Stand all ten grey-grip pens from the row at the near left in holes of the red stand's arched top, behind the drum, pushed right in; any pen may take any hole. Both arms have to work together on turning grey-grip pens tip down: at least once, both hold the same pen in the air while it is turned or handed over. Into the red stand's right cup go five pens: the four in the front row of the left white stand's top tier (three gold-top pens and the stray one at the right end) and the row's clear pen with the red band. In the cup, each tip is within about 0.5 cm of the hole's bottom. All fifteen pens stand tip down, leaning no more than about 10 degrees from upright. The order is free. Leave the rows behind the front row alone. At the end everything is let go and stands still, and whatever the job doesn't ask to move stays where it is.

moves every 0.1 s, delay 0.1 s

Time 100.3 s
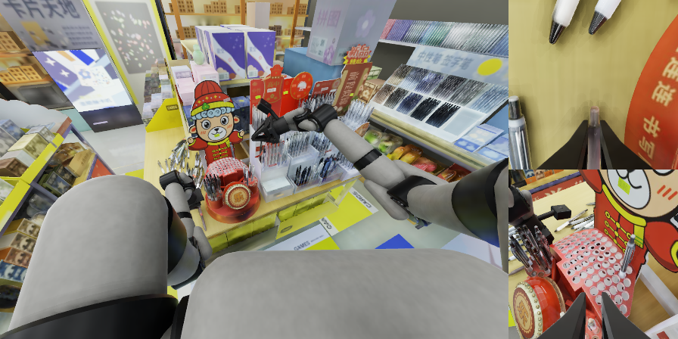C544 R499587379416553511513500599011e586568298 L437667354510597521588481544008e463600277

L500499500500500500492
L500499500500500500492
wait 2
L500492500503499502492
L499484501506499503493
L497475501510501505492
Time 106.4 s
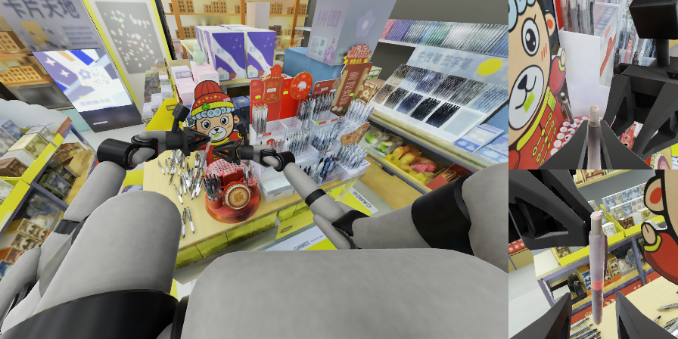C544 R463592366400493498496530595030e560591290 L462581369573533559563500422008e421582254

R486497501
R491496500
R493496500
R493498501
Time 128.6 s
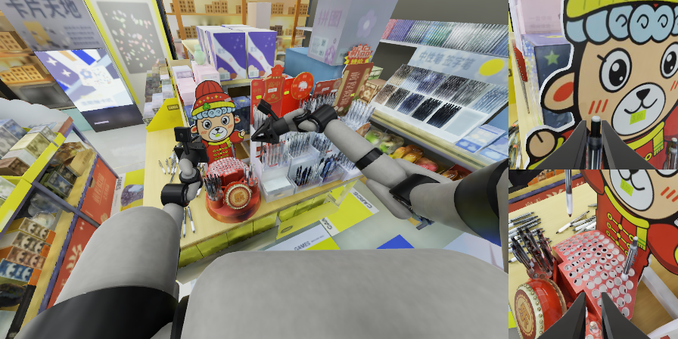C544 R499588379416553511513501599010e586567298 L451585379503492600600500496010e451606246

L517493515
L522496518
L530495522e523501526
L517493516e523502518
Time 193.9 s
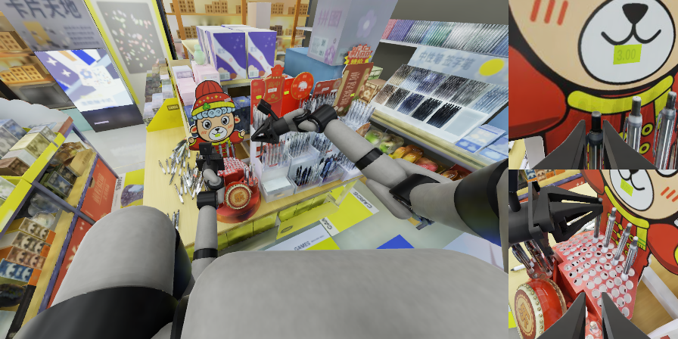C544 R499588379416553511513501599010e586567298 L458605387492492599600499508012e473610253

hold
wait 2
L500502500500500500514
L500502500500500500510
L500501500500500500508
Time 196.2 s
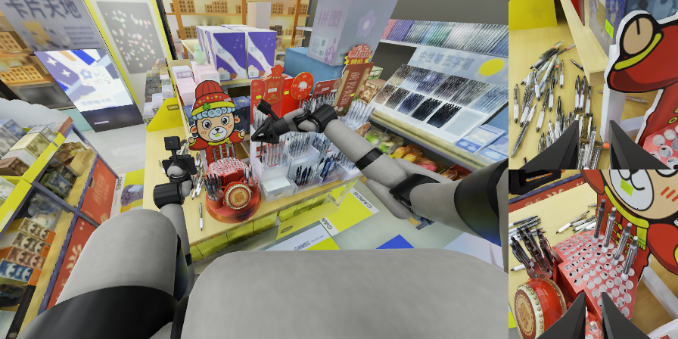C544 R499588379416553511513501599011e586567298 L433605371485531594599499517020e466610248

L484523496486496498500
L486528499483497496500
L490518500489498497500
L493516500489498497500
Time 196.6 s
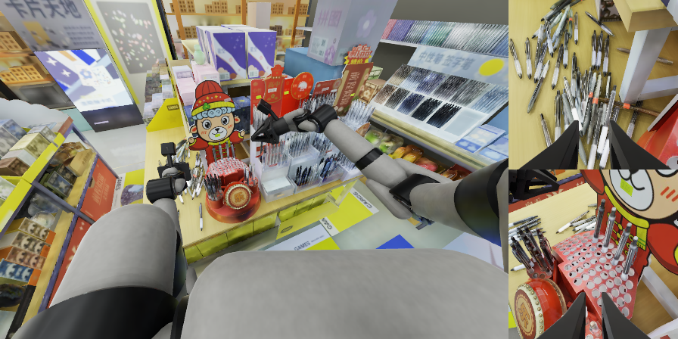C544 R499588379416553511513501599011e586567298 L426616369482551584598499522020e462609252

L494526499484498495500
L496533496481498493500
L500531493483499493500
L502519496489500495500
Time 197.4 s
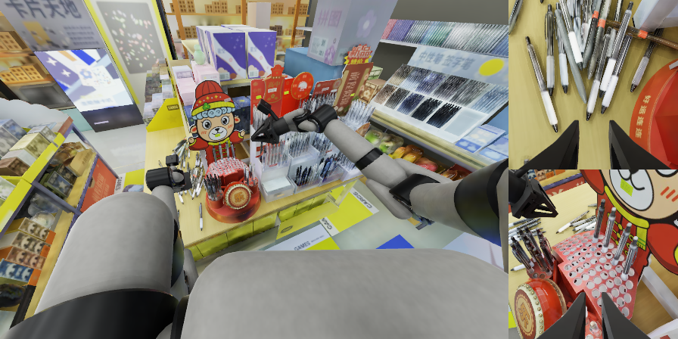C544 R499588379416553511513501599011e586567298 L426638363491580559596492526020e459606261

L516524487490502490500
L516523488491502490500
L515525489489502490500
L514524492488502491500
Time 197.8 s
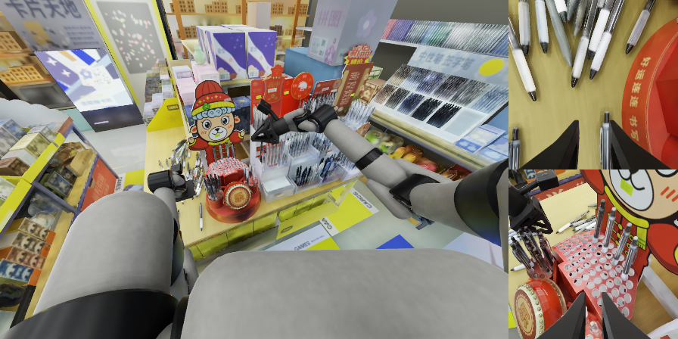C544 R499588379416553511513501599011e586567298 L431649357502588547595484526020e459605263

L513519495490502493500
L512515500491503494500
L509513502491503495500e487487518
L506509504492503497500
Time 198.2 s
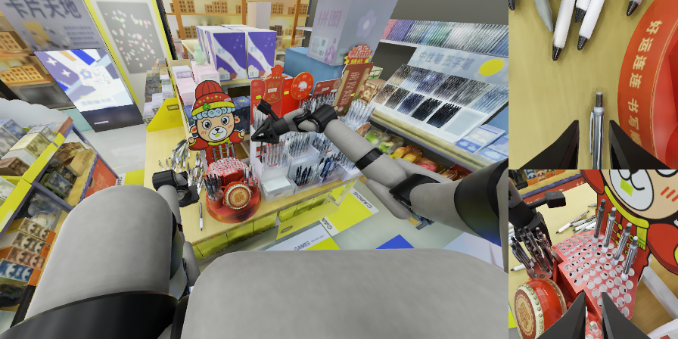C544 R499588379416553511513501599011e586567298 L436658355512593534594478527020e457603267

L501505504493502499500
L501504503495501500500
L501501502497501500500
L500503501496501500500
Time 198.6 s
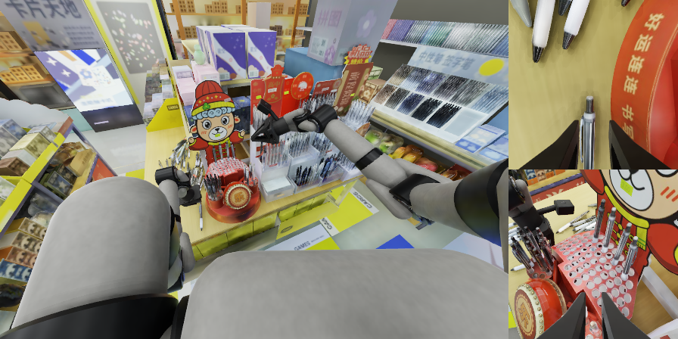C544 R499588379416553511513501599011e586567298 L438661356516595527594476526020e454599273

L501504502495502500500
L501504502495502500500
L501502503496501499500
L499500503e492491507
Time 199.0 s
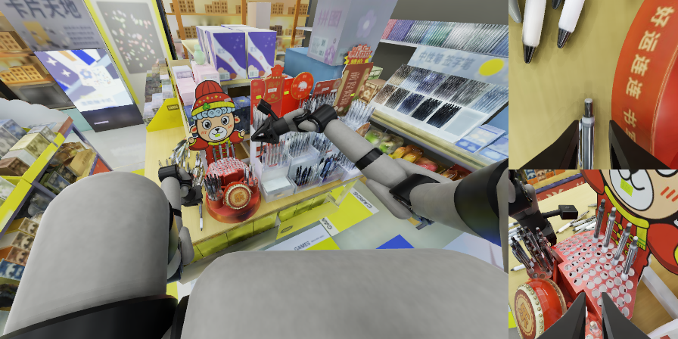C544 R499588379416553511513501599011e586567298 L438664356518596520594477527020e453596276

L499498502e493495502
L497497502
L497498502
L498498502
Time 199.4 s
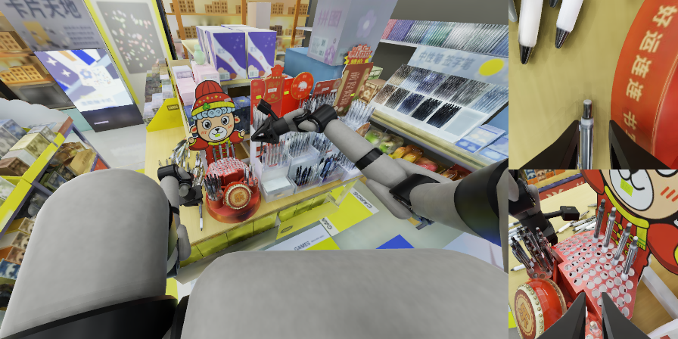C544 R499588379416553511513501599011e586567298 L439664356519596518593476527020e451595278

L498498502
L499498501
hold
hold
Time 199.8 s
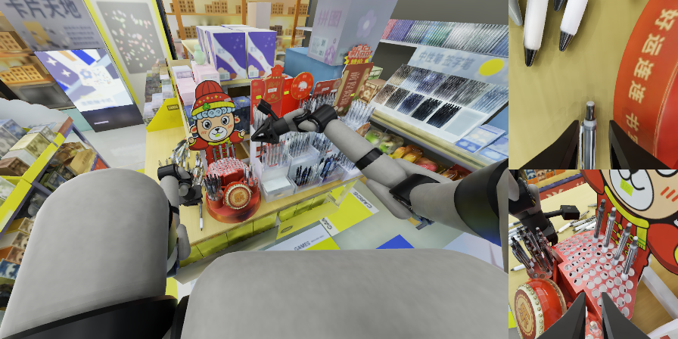C544 R499588379416553511513501599011e586567298 L438664357518597518594477527020e451595278

hold
L500502501
L500504502
L500505501
L500505500
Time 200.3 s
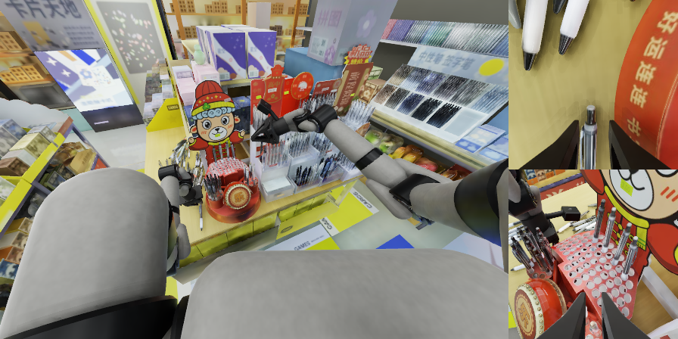C544 R499588379416553511513501599011e586567298 L438665357518597519594478527020e451594278

L500505500
L501505500
L501504501
L500503501e494496500
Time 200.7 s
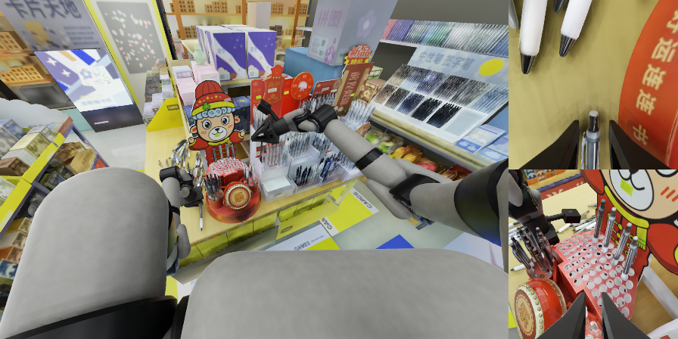C544 R499588379416553511513501599011e586567298 L438667357518597519594478527020e451594279

L500502500e493496499
hold
hold
hold
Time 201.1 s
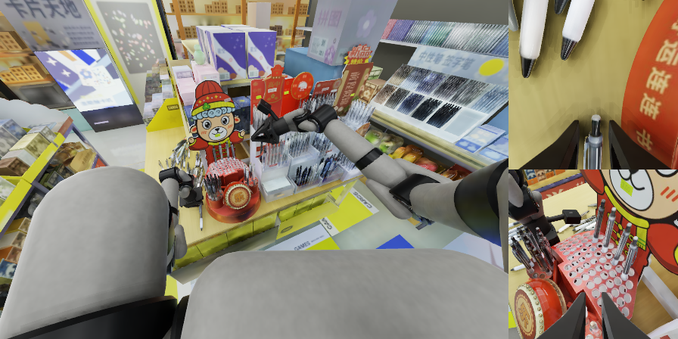C544 R499588379416553511513501599011e586567298 L438668357518597519594478526020e449593279

L501501500500500500479
L501501500500500500479
L501500500500500500490
L500500500500500500490
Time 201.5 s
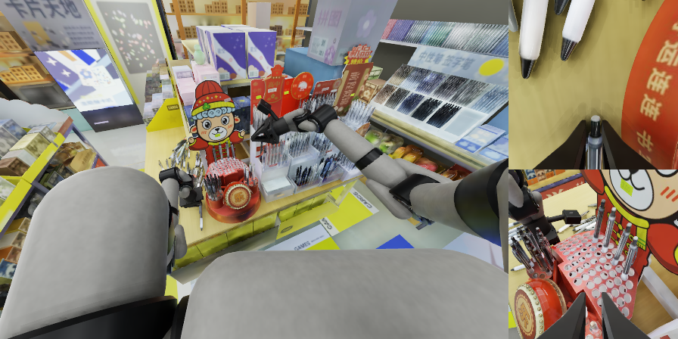C544 R499588379416553511513501599011e586567298 L438668357517597519594478526011e449594278

L501500500500500500490
L501500499
L500501499
L499493501504500501490
L500486502507499501490
L498477501511498503490
L495470499514497505490
L494467499516499507490
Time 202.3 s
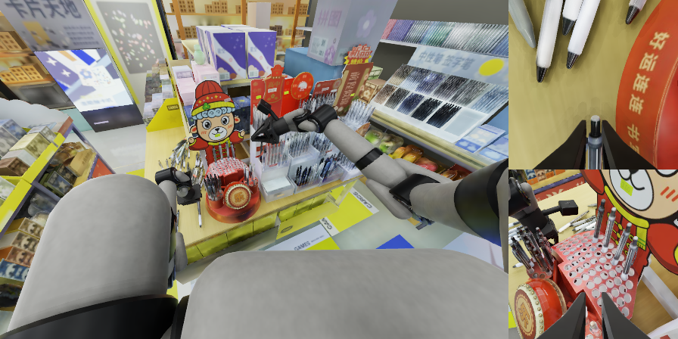C544 R499588379416553511513501599011e586567298 L436660359512594532595479525011e450598272

L493468499516500508490
L490467501516500510490
L487464502516500510490
L487464502517500510490
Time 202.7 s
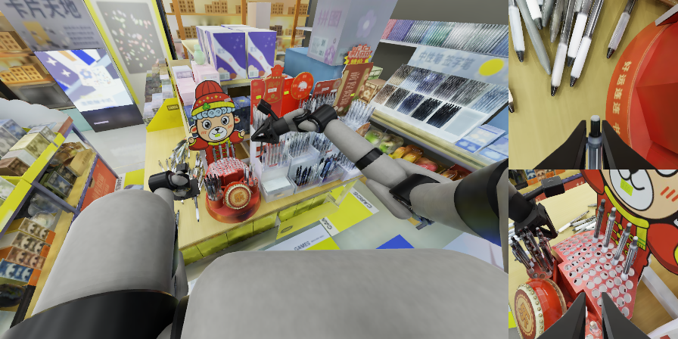C544 R499588379416553511513501599011e586567298 L434646361502585553597484520011e452604260

L487464502517500510490
L491464502517501509490
L492463503517502509490
L495462503518502508490e503504479
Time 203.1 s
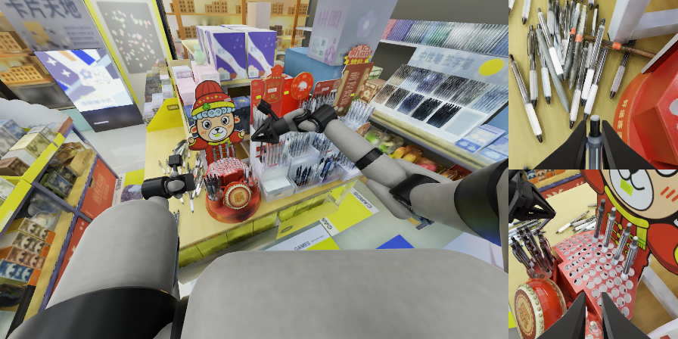C544 R499588379416553511513501599011e586567298 L431631363493568573598492517010e451606251

L497462503518503506490e505504481
L501462504518503505490
L503462505518503504490
L507462505519505503490
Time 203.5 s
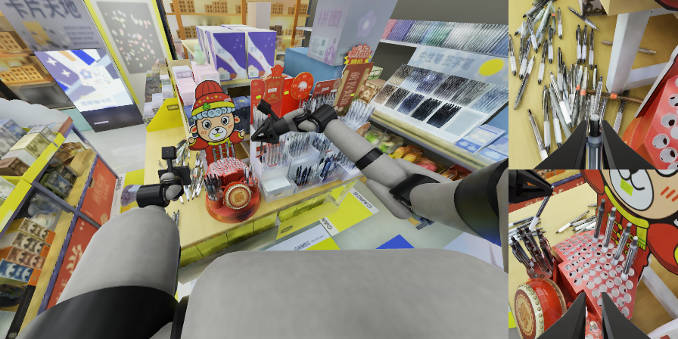C544 R499588379416553511513501599011e586567298 L430615366491547588599497512010e452607244

L507462504519505503490
L509463504518505502490
L510463505518506502490
L513462506519506502490e497498496
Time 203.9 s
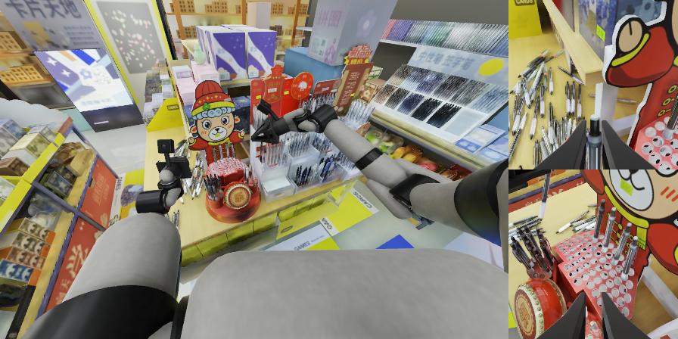C544 R499588379416553511513501599011e586567298 L434600369496521598600497504010e453608240

L516462506519505502490e497498498
L525471507514504501490
L529481508509503500490
L531482509508502501490
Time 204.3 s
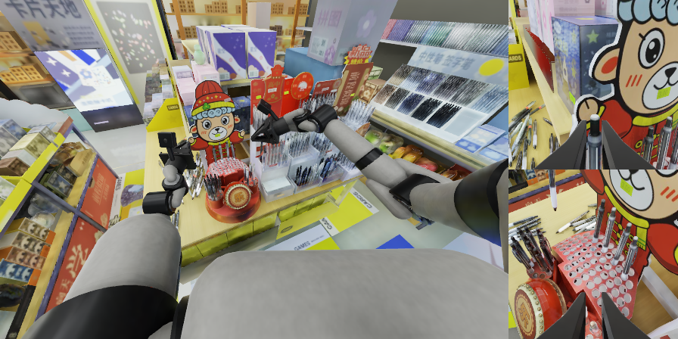C544 R499588379416553511513501599011e586567298 L442587371503498600600498497010e453608239

L517485506505500502490
L518491507503499501490
L524493508
L536491511502500500491e504499514
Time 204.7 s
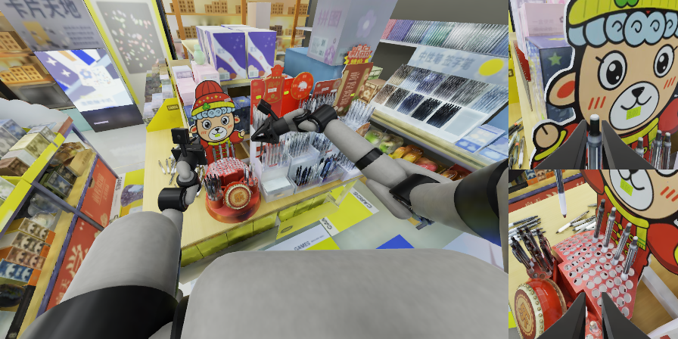C544 R499588379416553510513501599011e586567298 L452584374504492600600499496010e454608242

L519492507
L519495511
L523497515
L534494519
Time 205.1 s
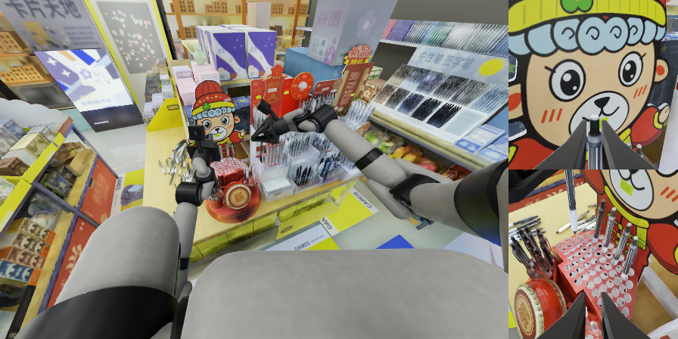C544 R499588379416553510513501599011e586567298 L463583378504492600600499496010e456608247

L518492513e519502514
L514497512e523503511
L516505512
L520509512
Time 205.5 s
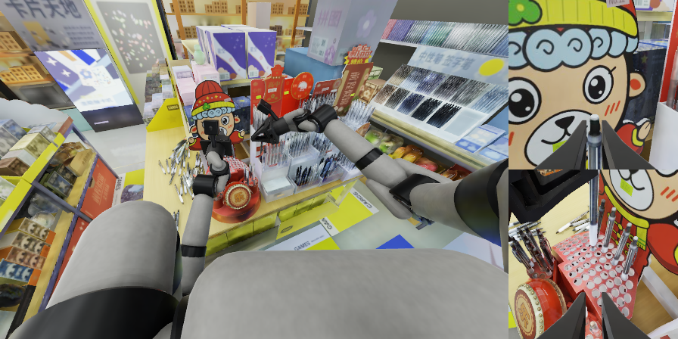C544 R499588379416553511513501599011e586567298 L472582384503491600600500497010e462608253

L514501509
L508497507e519501505
L504502504e520502500
L501506502
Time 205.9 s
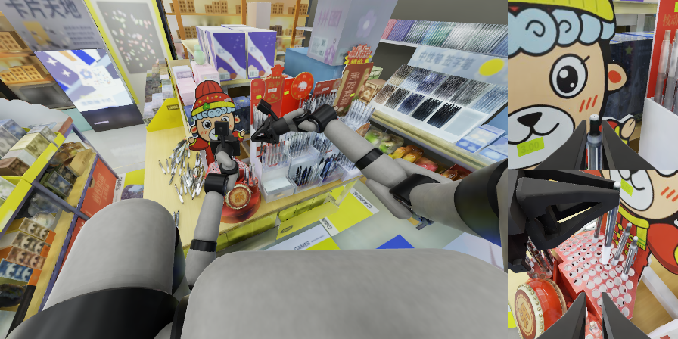C544 R499588379416553511513501599011e586567298 L477584387503490599600500497010e466608256

L499511501
L498510500
L498507500e510501496
L499508500e512501496
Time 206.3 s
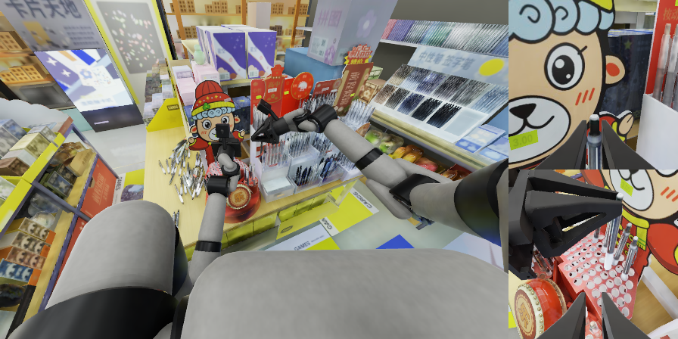C544 R499588379416553511513501599011e586567298 L478587388504490599600499496010e470609256

L499508500
L499504500
hold
hold
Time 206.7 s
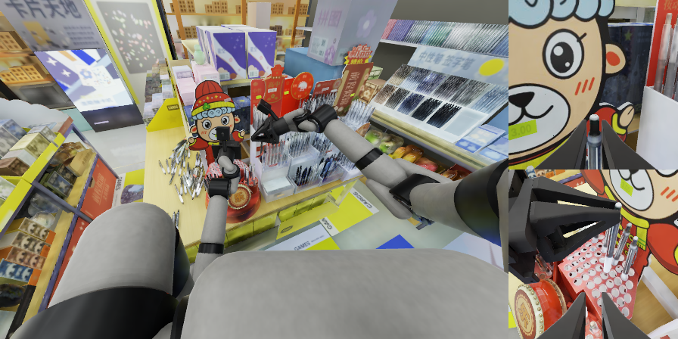C544 R499588379416553511513501599011e586567298 L478589388503490599600499496010e472609255

hold
hold
hold
hold
